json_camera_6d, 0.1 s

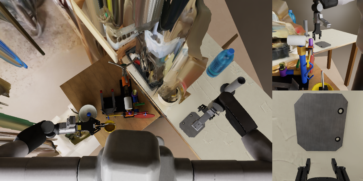R 377 130 1210, -2 30 96, -67 -71 21, 49. L -171 180 1120, 95 -2 30, 13 93 -34, 4. Camera 1223, 1 -30 -95
{"right": {"position": [0.377, 0.130, 1.210], "rotation": [-0.741, 0.637, -0.211, -0.671, -0.712, 0.209], "gripper": 0.049}, "left": {"position": [-0.171, 0.180, 1.120], "rotation": [0.271, -0.360, -0.893, 0.130, 0.932, -0.337], "gripper": 0.004}}

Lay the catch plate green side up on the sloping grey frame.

{"right": {"position": [0.378, 0.131, 1.211], "rotation": [-0.743, 0.634, -0.213, -0.669, -0.712, 0.212], "gripper": 0.048}, "left": {"position": [-0.169, 0.182, 1.120], "rotation": [0.267, -0.364, -0.892, 0.128, 0.931, -0.341], "gripper": 0.000}}
